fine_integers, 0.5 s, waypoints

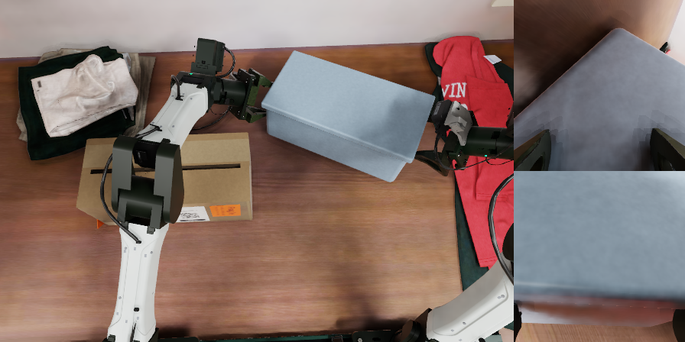R 407 -330 119, 43 66 -61, 88 -47 11, 85. L 551 -17 72, 16 -84 -51, 65 -30 70, 65. Camera 71 20 798, 38 1 -93, -4 -100 -2
40734,-33034,11861,-21390,-13584,-11333,8507,55058,-1745,7211,19518,8279,-2598,6523

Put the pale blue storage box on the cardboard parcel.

41120,-31287,14434,-20747,-13580,-11993,8559,54103,-3187,9917,19460,7889,-2625,6516
